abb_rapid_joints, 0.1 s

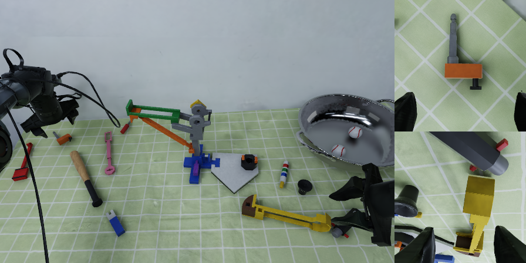R joints -15 82 -32 49 47 52, 246 -240 80, 27 49 -83, -95 27 -15, 41. L joints 11 132 -113 14 53 -39, 532 449 84, 32 30 -90, 69 -73 0, 71. Camera 13 14 547, 71 4 -70, 0 -100 -7
T_ROB_R: MoveAbsJ [-15.0,82.4,-31.9,48.7,46.8,52.5], vmax, fine, tool0;
T_ROB_R: g_MoveTo 40.8;
T_ROB_L: MoveAbsJ [11.3,132.2,-112.6,14.2,53.0,-39.4], vmax, fine, tool0;
T_ROB_L: g_MoveTo 70.9;

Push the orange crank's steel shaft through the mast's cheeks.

T_ROB_R: MoveAbsJ [-14.4,84.5,-32.9,52.5,51.6,54.0], vmax, fine, tool0;
T_ROB_R: g_MoveTo 40.1;
T_ROB_L: g_MoveTo 72.3;
